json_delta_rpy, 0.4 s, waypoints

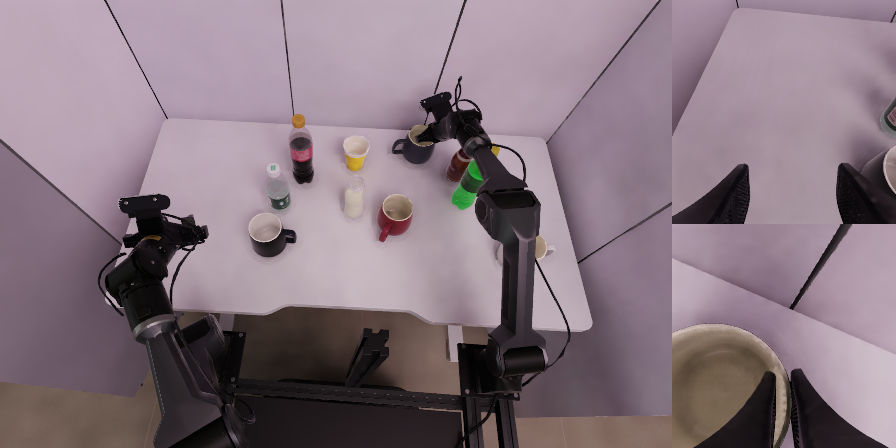R 618 -210 88, 58 7 -81, 35 -92 16, 7. L 210 367 243, 73 15 -66, 19 -98 -1, 49. Camera -125 46 925, 46 0 -89, 5 -100 2

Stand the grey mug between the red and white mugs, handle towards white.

{"right": {"position": {"x": 4.7, "y": 7.7, "z": 92.9}, "rotation": {"roll": 0.6, "pitch": -7.1, "yaw": -2.3}, "grip": 0.00}, "left": {"position": {"x": -0.3, "y": 0.6, "z": -0.4}, "rotation": {"roll": 0.1, "pitch": 0.0, "yaw": 0.1}, "grip": 0.50}}
